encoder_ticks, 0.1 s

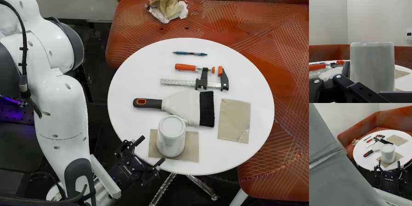R joints -33 80 -20 -90 104 58 14, 507 -196 93, 66 71 24, 74 -67 -2, 89. Camera 557 -610 931, -7 56 -82, 99 12 0
1673,2963,1820,1020,3230,2706,2212,89

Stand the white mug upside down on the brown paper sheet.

1673,2976,1815,1040,3216,2701,2201,89
